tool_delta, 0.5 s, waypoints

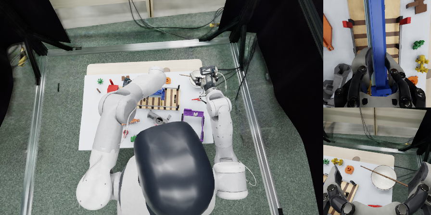R 218 978 560, -22 24 94, 97 -1 23, 126. L -130 1118 500, -43 90 12, 10 -9 99, 21. Camera 1235, 0 94 34, 100 0 0

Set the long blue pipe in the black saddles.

L495499515500500500479
